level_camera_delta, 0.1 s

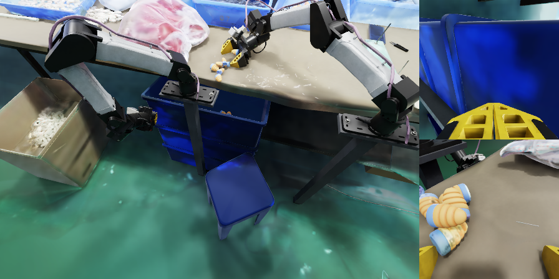R 64 490 775, -87 37 -33, -36 0 93, 94. L -273 654 581, 24 67 70, 21 -74 64, 0. Camera 501, -3 82 57, 100 3 0

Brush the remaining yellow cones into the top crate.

R482498480499500496501 L500500500500500500500
